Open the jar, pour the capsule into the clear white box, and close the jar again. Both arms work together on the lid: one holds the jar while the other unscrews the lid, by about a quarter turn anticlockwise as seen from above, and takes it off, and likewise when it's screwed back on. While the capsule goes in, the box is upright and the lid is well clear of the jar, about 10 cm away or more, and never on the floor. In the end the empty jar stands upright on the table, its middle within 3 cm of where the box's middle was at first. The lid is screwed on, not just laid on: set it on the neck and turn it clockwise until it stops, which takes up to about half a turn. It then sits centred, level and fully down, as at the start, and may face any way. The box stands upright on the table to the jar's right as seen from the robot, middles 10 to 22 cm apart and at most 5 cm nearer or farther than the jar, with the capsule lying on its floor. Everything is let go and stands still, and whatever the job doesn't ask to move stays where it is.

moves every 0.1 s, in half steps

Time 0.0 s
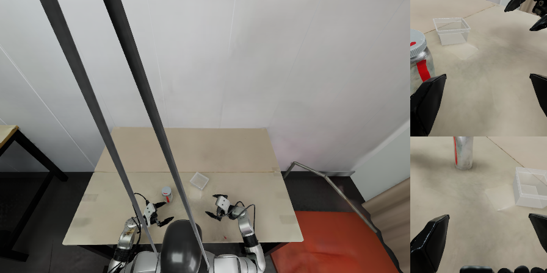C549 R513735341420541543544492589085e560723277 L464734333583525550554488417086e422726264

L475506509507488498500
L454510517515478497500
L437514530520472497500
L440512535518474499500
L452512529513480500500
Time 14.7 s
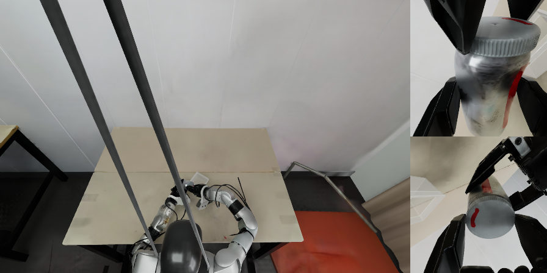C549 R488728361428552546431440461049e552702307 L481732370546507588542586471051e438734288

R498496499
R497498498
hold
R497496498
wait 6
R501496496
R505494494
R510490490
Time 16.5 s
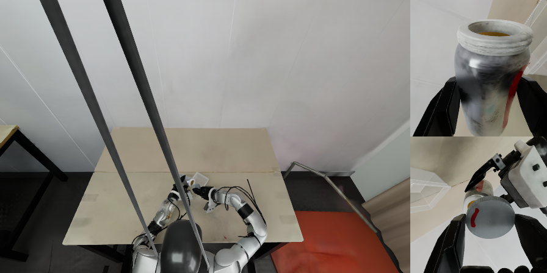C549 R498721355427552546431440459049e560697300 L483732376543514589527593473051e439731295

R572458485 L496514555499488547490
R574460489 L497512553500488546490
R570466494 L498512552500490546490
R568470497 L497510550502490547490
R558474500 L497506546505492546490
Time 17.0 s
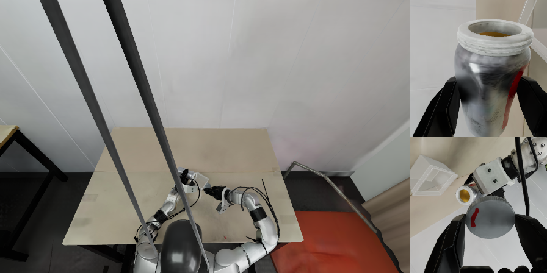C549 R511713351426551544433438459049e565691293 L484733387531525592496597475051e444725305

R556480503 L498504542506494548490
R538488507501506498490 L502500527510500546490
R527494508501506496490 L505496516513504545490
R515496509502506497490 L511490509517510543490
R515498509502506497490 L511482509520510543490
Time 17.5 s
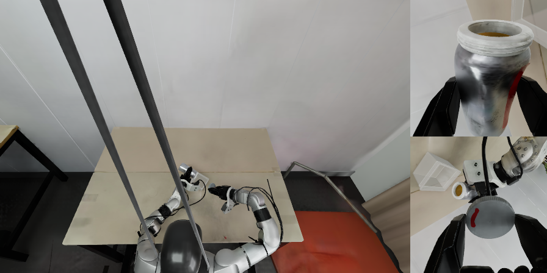C549 R515711351426551543433438459049e566689292 L486734391526527593464592483051e447720310

R515500509502506497490 L511482509520510543490
R515500509501506498490 L514482505517512543490
R515502509501508496490 L514482505517510543490
R515502509501508496490 L515480504518510542490
R515502509501506496490 L519480502520510543490
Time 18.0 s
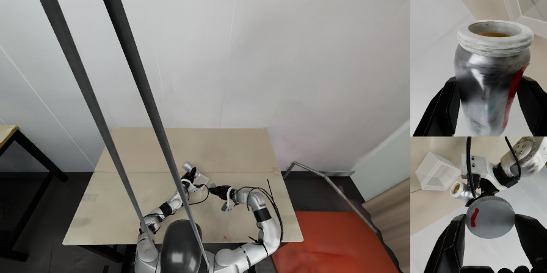C549 R516711351426551544433439459049e566689292 L491732391528525593436577498051e448717312

R513498510 L523478500520512543490
R513498510 L520478500520510543490
R513502510501506498490 L518480499518510542490
R511504509501506498490 L518480499518510542490
R511502509501506498490 L518480499519510540490
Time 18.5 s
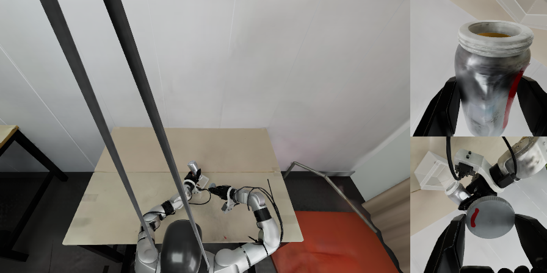C549 R516711351426551544433438459049e566689292 L496730389530523592416553514051e449714314

R513500510501506498490 L512480501515506527490
R514502508501506498490 L509480502514506524490
R514502508501506498490 L509480502514506524490
R513500510501506498490 L510480500515506527490
R513500510502506497490 L509480502515506527490
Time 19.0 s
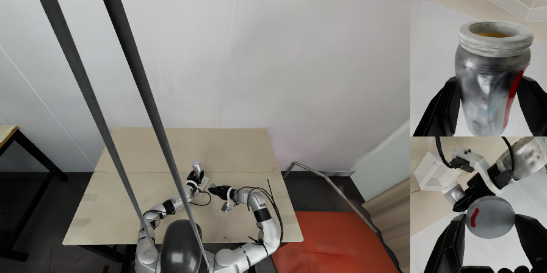C549 R516711351426551543433438459049e566689292 L500730388532522592409534524051e449711316

R513500510502506497490 L509480502515506527490
R513500510502506497490 L509480502515506527490
R514500511502506497490 L505480504512502517490
R514500511502506497490 L500482507508500509490
R512500507501506498490 L495482509506498502490
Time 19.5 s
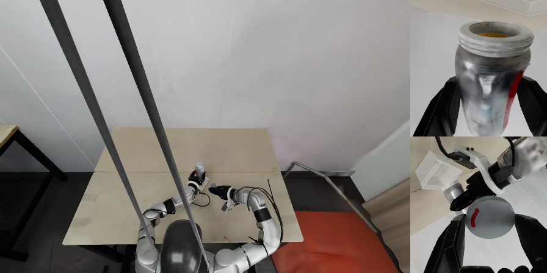C549 R516711351426551544433438459049e566689292 L502729387534522592407520530051e450709316

R509500507 L495480509
R509500507 L495480509506496499490
R508500506 L495480509506496499490
R506500505 L494480511506496499490
R506500505 L495480509506498499490
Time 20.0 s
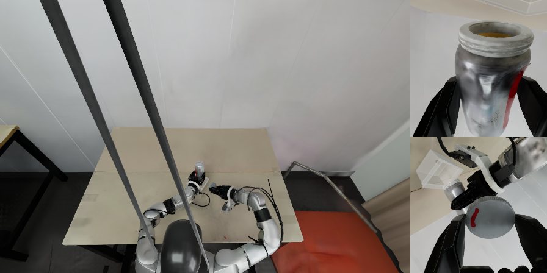C549 R516711351427551545432439459049e566689291 L502730387533522592406519529051e450709316

R506500505 L495480509507498498490
R506500505 L495480509505498496490
R506500505 L495480509504498498490
R505500504 L495482509
R506500502 L494482511
R504498501 L494480511505496496490
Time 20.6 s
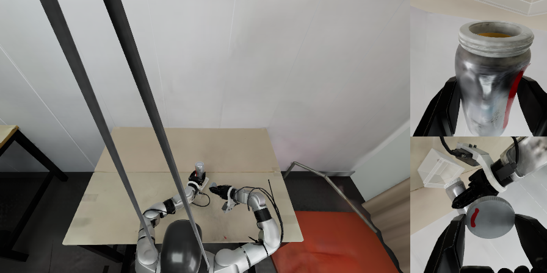C549 R517711352427551546432439460049e566689291 L502730386534522591406519530051e450709316

L494480511505496496490
L494478511505496496490
L494480511504496498490
L494480511504496498490
L494480511504496498490
L494480511504496498490
L494480511505496496490
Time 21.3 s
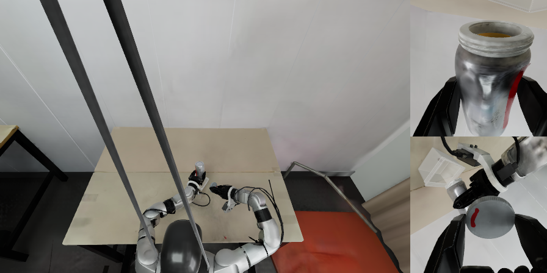C549 R517711352427551546432439460049e566689291 L502729387534522592406519530051e450709317

L494486508
L494486508
L494488508
L495488506
L494488508
L489490501497496485490
L482492497492496471490
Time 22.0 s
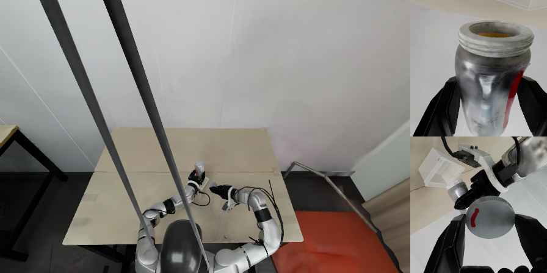C549 R517711352427551546432439460049e566689291 L501729387533521592407523529051e449710316

L482494491487496457490
L485490491487496455490
L483488492487494455490
L482488491487494455490
L481488493487494455490
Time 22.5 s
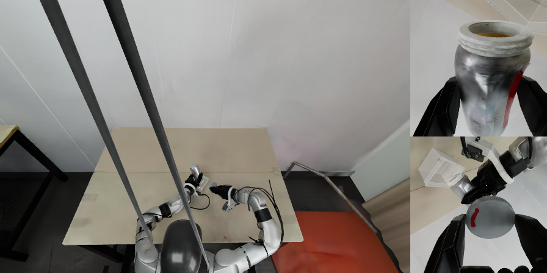C549 R517711352427551546432439460049e566689291 L498730383537522590418553521051e444714313

L481488493489496456490
L482488491489496456490
L479488491489494456490
L482488491487494455490
L481490493487494455490
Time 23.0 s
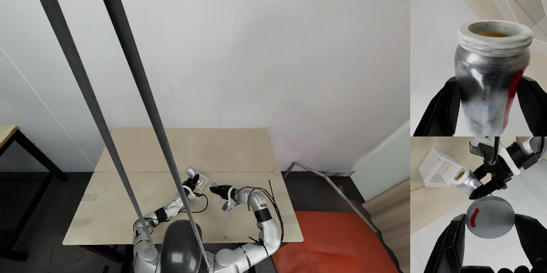C549 R517711352427551546432439460049e566689291 L495731380541521589438578511051e440719309

L479490491487494455490
L479490491487494457490
L479490491487496457490
L479490491489496456490
L477490490487496455490
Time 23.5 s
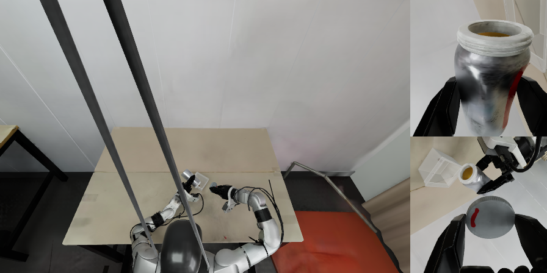C549 R517711352427551546432439460049e566689291 L491732377544518588465594498051e437723304

L480490490486496456490
L480490490487496457490
L481494488487496457490
R472514504 L481494488487496457490
R447526507 L483492489489496459490
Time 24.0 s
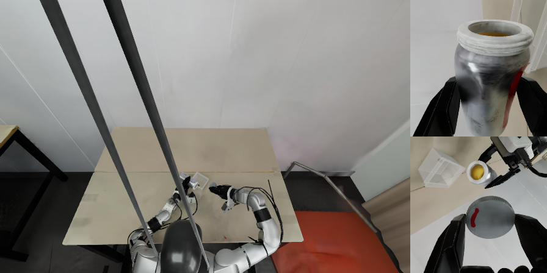C549 R515712353428551546432439460049e566690292 L487732374545514588495599486051e435727298

R448524505501500498490 L488490493493496470490
R445528506 L488492493492496471490
R438534508 L487494490490498467490
R445530506 L489496491491498473490
R453528509 L489494491492498471490
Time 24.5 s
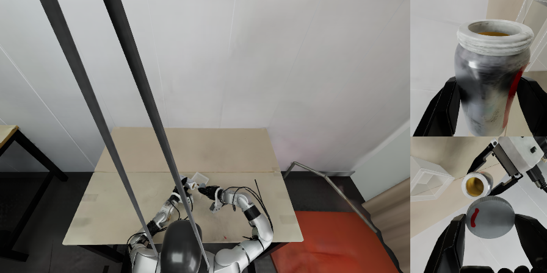C549 R503717354427551546432439460049e563695297 L484732373546512588516596479051e435729294

R456530511 L489494491490498470490
R459526511 L490498490492498471490
R471522515 L489496491492498471490
R475520516 L490496490492498471490
R475518516 L490496490491498473490
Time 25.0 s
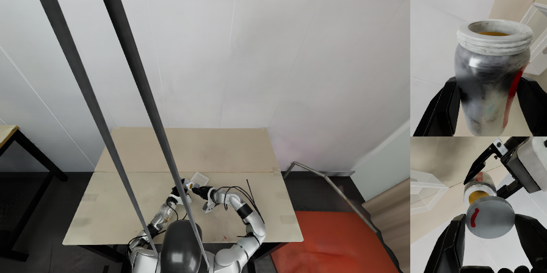C549 R495722356427551546432438461049e558699302 L482733371546509588536589472051e435731291

R486510512 L493494492496500482490
R488510509 L495494496500500490490
R487510507 L500496497
R483510509
R488506509
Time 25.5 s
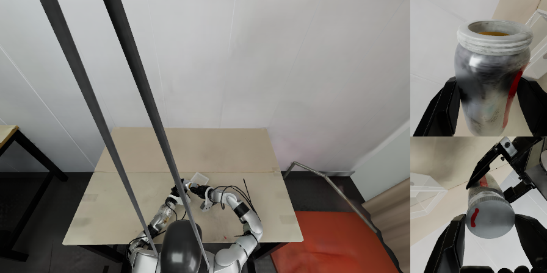C549 R492724358427551546432438461049e556701304 L481732370547507588541587472051e435732290

R488506509
R485508506
R484506505
R489502504
R493500502
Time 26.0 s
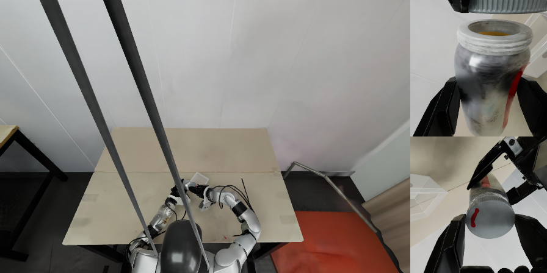C549 R491726359428551546431438462049e555702305 L481732370546507588541587472051e435732290

R493500500
R493500500
R493498500
R494500498
R492500497
R491500498
R492500497
R494500498
R494500498
R494500498
R494500498
R494500498
R494500498
R494500498
R496500499
R496500499
R496500499
R496500499
R496500499
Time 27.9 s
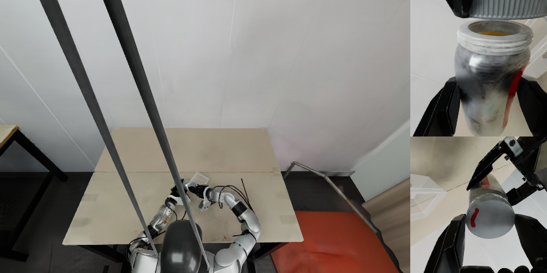C549 R491726359428551546431439461049e554702305 L481732370546507588541586472051e435732290

R497498500
hold
hold
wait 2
R496502502
R492504504
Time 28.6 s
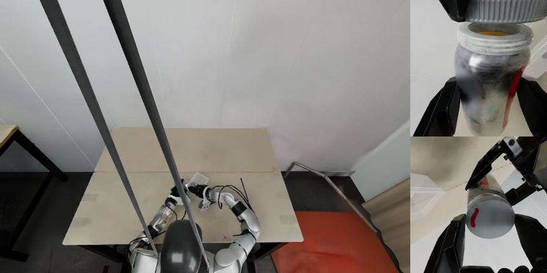C549 R490726359428551546431439460049e554702305 L481732370546507588541586472051e435732290

R491506505
R492506507
R494506508
R492506507
R491508505
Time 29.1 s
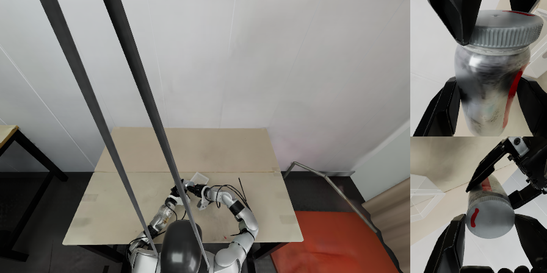C549 R488727361428552547431440460049e552702306 L481732370546507588541586472051e435732289

R489506504
R492504504
R496502502
hold
hold
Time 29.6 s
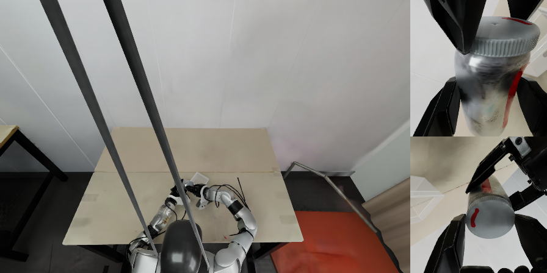C549 R487728362428551547431440460049e551703307 L481733370546507589542586472051e435732289

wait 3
R498500499481512511490
R498500499464524523490
R498498499441542540490
R498496499428550551490 L503496500
R501498498417556555490 L504496498
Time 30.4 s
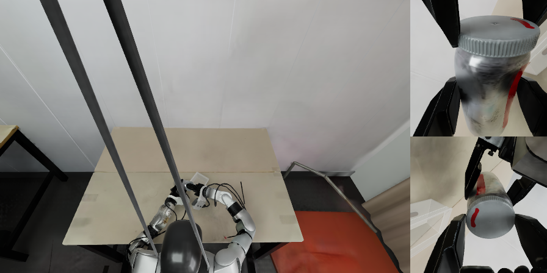C549 R487729362429552547441419500049e550707306 L480733370545508589541586471051e435732289

R501496498416558556490 L504494498
R500492500419558556490 L503494500
R503496500420556555490 L504494498
R503496500428550548490 L504494498
R503498500435544541490 L503496500
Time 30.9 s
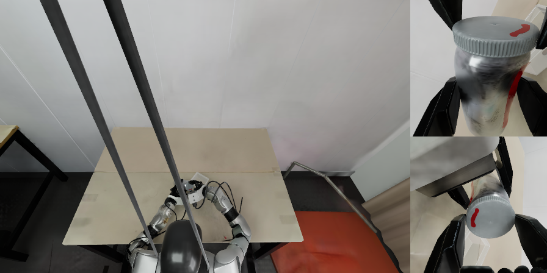C549 R487728362428552547487424563049e547715304 L480733370545508589541587471051e435732289

R503498500453534532490 L506496499
R503498500463526525490 L504496498
R504498501477518517490 L503498500
R504500501482514514490 L503496500
R504500501487512510490 L503496500
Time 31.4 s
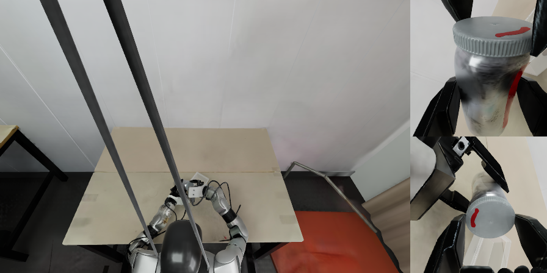C549 R487728362428552546508440579049e545717303 L481733370546508589541587471051e435732289

R504500501488510509490 L503498500
R503498500490510507490 L503496500
R503498500491508508490 L502496501
R502498501492506507490 L502496501
R502500501496504505490 L502496501
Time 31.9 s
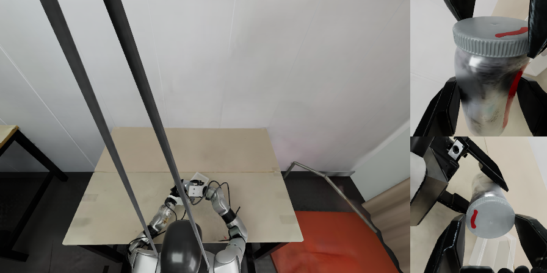C549 R487728361428552546513445582049e545718303 L481733370546508588541586471051e435732289

hold
L502496501
L502496501
hold
hold
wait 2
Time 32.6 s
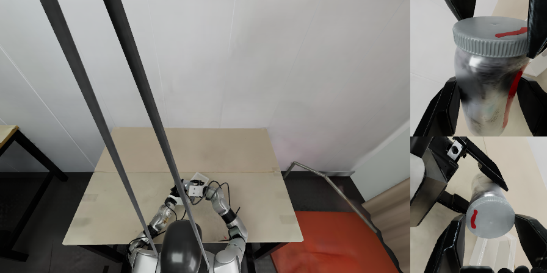C549 R487728362428551547514445582049e545718303 L481733370546508588541587471051e435732290

R500500500499500502515
R500500500500500500515
R501502498500500500512
R496500495 L492512501495498504490
R496498495 L492512501495496504490
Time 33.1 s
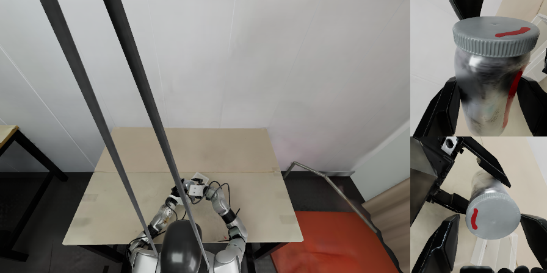C549 R488729362429551548518447583063e545718303 L482731370547505588542586472051e435732290

R496496495 L492508501
R496496495502494497500 L494508501
R506490489502494497500 L496508499
R515484484502494497500 L496508499
R533468483490504500500 L496508499
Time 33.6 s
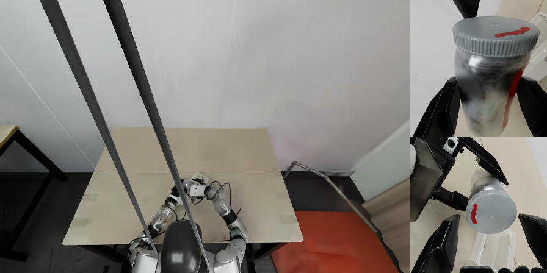C549 R490727361429551549518447583063e546717303 L482731370546506588542586472051e435732290

R551456486478516503500 L496508499
R543472500470522507500 L488508506490498490490
R529492515470522507500 L479506511483496477490
R518514526467524507473 L471506518477494464490
R514526531465524506473 L468508518475494463490
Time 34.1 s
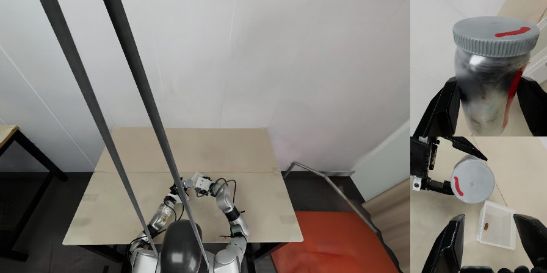C549 R497725364435559549537468587045e546714305 L480731372546506589554577466051e436732290

R512532534467524507485 L470510520475494463490
R510536536468526506500 L471510518475494463490
R506548535471524505500 L473510519475494463490
R501554531475520503500 L475508516478494466490
R497540520484510501500 L483508512484496475490
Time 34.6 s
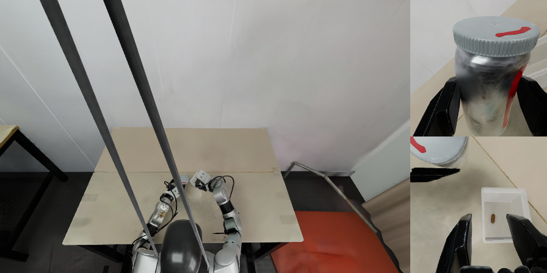C549 R499735371442567546555492583037e539713309 L475731375545508589573554459051e438733290

R496530512 L480510513483496477490
R489526504 L482512514481496475490
R488522503504494498500 L484512511484496478490
R493510500504496498500 L486512512482496474490
R496500499504494498500 L485514513480496470490
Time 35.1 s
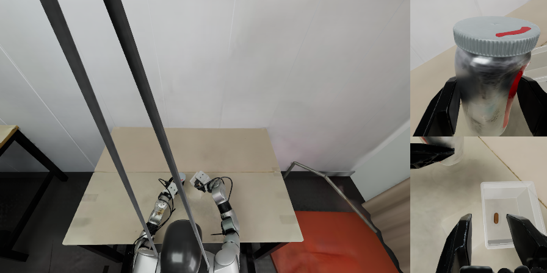C549 R498741372442567546558494581037e537714309 L473732378544509590583535456051e440734291

R494496498505494496500 L485514516478496466490
R494494501505494496500 L485516513479498469490
R494494501505494496500 L487514510481498475490
R494494498502494497500 L490516510483498477490
R494494498502494497500 L491516511484498475490
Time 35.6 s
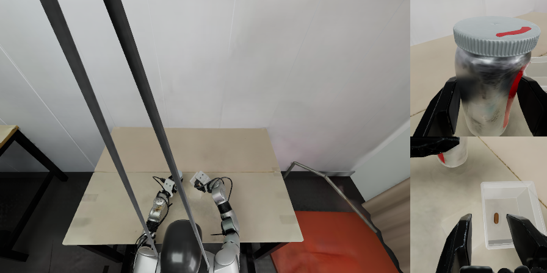C549 R498741372442567546558494581037e537714309 L470734381543511590589511456051e442734293

R494494498502494497500 L491516511484498475490
R494492498504492498500 L495512506489500484490
R493492500504492498500 L499508502493500492490
R494494501505494496500 L501506498
R499494502504496495500 L503504500
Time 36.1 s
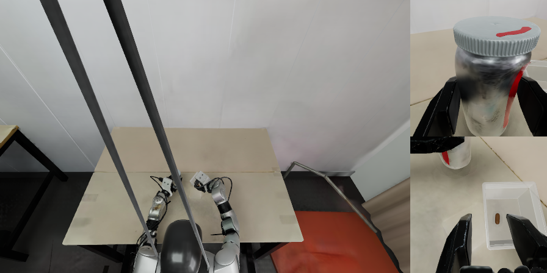C549 R497741372442567545557494582037e537714309 L469736382542512590590500457051e443734294

R497494500502496497500 L504502498
R497494500502496497500 L504502498
R499494502504496498500 L504502498
R499494502504496498500 L504502498
R497494500504496498500 L504500498
R499494502 L504500498
R499496502 L504502498
R500496500
R497496500
R497494500
R500496500
R500496500
R500496500
R500496500
R500496500
hold
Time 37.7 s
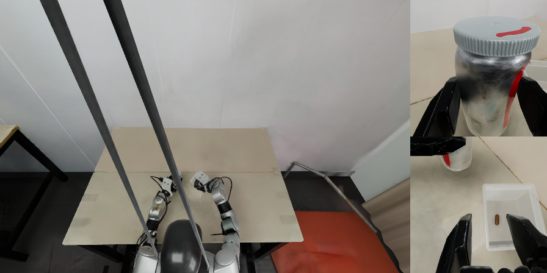C549 R497741372441567546556493582037e537714309 L469736382543512590590500457051e443734294

hold
hold
hold
R491520508500498500500
R484540518500496500500
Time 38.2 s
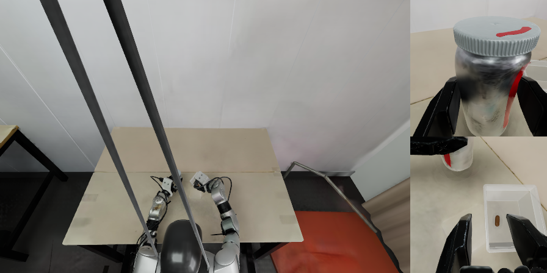C549 R497741372441567545555492583037e536714309 L469736382543512590590500457051e443734294

R484550518
R486546515
R487536510
R490528510
R491516505
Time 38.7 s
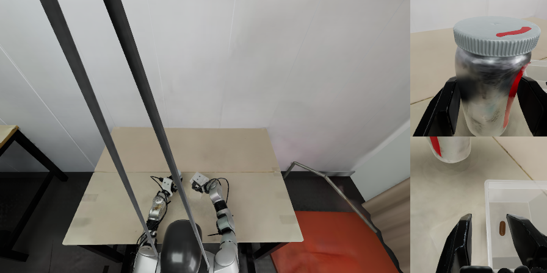C549 R494751375441567544554493584037e531714310 L469736382543512590590500457051e443734294

R496508502
R496500499501500498463
R496500499500498500463
R496500499500498500478
R497504498
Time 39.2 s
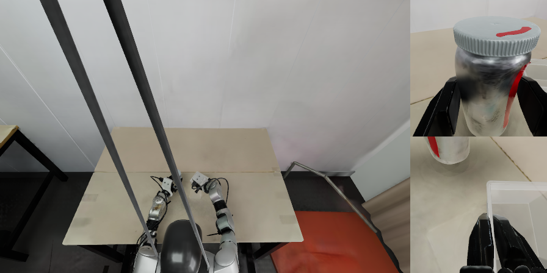C549 R494751376441567545554491584004e531714311 L469736382543512590590500457051e443734294

R497504498
R498504496
R502496497497502500496
R506486495
R531478496497508500496 L526500502
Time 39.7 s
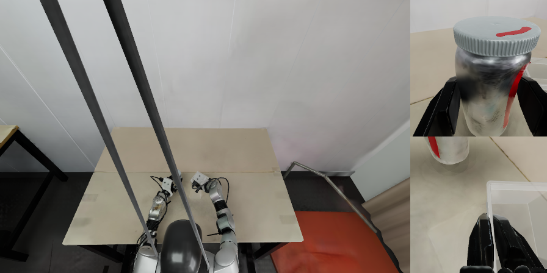C549 R495749376442568545555491583004e532714310 L470736382543512590590499457051e444734294

R549472495499512502496 L553500503
R564478496499516502496 L575500505
R562482495499514504496 L576500506
R565490494499514504496 L576502506
R568492494499516504496 L576502506
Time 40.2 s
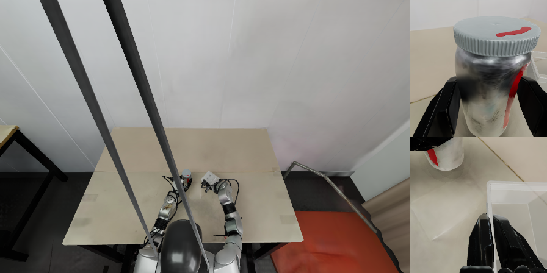C549 R511746375449569551564490577004e541715307 L485737383543513589590498457051e452734296

R571494497499516504496 L579502505
R562496498501516506496 L572504505
R541498499501510506496 L550504503
R534498498501508506496 L542506502
R533500500501508506496 L542506502
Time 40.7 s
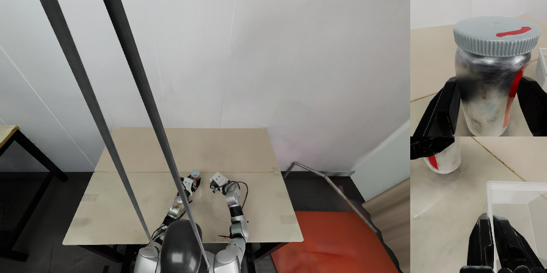C549 R522746374453568556570490571004e546716304 L496739384542513590591499458051e459732299

R535504497499510504496 L539508502
R526504500499508504496 L533504500
R517506501499504504496 L521506499
R513510500 L516508499
R511512499499504504496 L513508500
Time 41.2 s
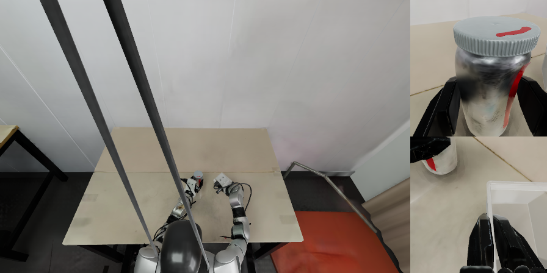C549 R527748374455568557572491568004e548716303 L499743384541514590591499458051e461732300

R511512499 L514506498
R508512499 L514504498
R504514501 L512506497
R503512500 L511508499
R500508500 L510506497
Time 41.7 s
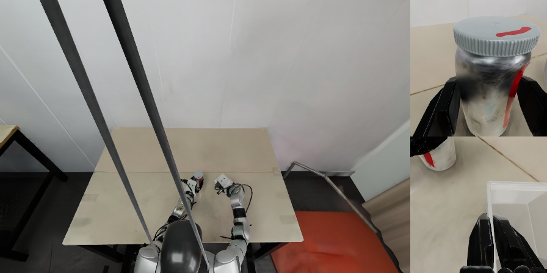C549 R528750374455568558573490568004e548717302 L500743385541511590591500458051e462731300

R500506500 L510506497
R500506497 L509506495
R500504497 L509506495
R500504497 L509506495
R500506497 L509506495
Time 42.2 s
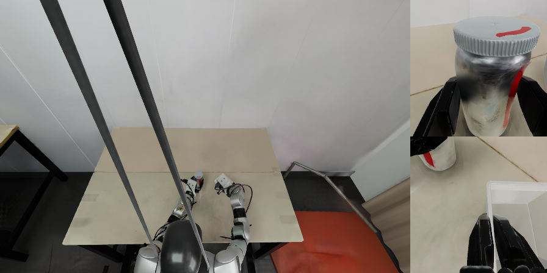C549 R529750374455568558573490568004e548717302 L500743385541511590591500458051e462731300

R500504497 L509506495
R500504497 L508506496
R500504497 L505506496
R500504497 L504506498
R500504497 L504506498
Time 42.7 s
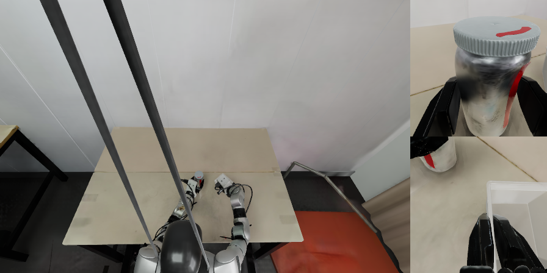C549 R529750374455567558573490568004e548717302 L500743384542511590591500458051e462731300

R500504497 L504506498
R500506497 L504506498
R500506497 L501506498
R500506497 L501506498
R500506497 L501504498
R500504497 L501504498
R500504497 L501504498
R500504497 L501504498
R500504497 L501504498
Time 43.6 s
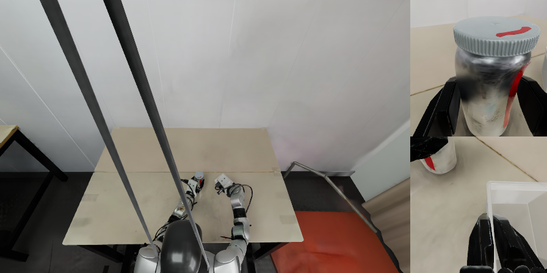C549 R529750374454567558573491567004e548717302 L501743384542511590591501458051e462731300

R500504497 L500504500
R500504497 L500504500
R500504497 L500504500
R500504497
R500504497 L500504500
R500502500498502499526 L500502500499502502535
R502500501498502499526 L499500502499500502535
R499496504501500498519 L498494503500500500529
